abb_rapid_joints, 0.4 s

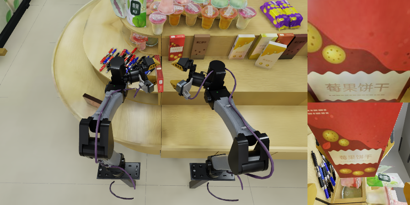R joints 9 78 58 12 -58 -86, 347 -31 326, 37 92 -7, 19 -1 98, 93. L joints -6 87 61 20 68 85, 370 38 315, 28 -96 -4, -18 -1 -98, 73. Camera -162 34 944, 51 3 -86, 1 -100 -2
T_ROB_R: MoveAbsJ [9.4,77.7,58.3,12.2,-58.5,-86.0], vmax, fine, tool0;
T_ROB_R: g_MoveTo 92.7;
T_ROB_L: MoveAbsJ [-5.8,86.6,61.4,19.8,67.9,84.8], vmax, fine, tool0;
T_ROB_L: g_MoveTo 73.0;

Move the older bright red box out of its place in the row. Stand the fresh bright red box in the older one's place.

T_ROB_R: MoveAbsJ [14.7,77.0,57.6,11.9,-58.5,-86.0], vmax, fine, tool0;
T_ROB_R: g_MoveTo 93.0;
T_ROB_L: g_MoveTo 50.9;
